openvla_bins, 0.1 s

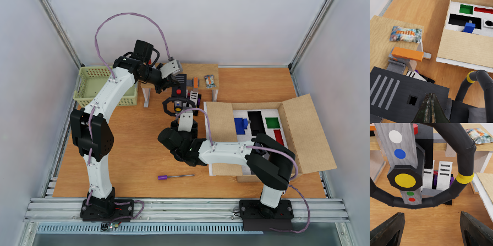R 0 -10 936, 5 -63 77, 100 4 -3, 54. L -31 -153 914, 77 16 62, 24 83 -50, 0. Camera 961, 0 -50 -86

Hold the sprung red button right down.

126 128 129 130 129 125 152 128 128 128 128 128 128 0
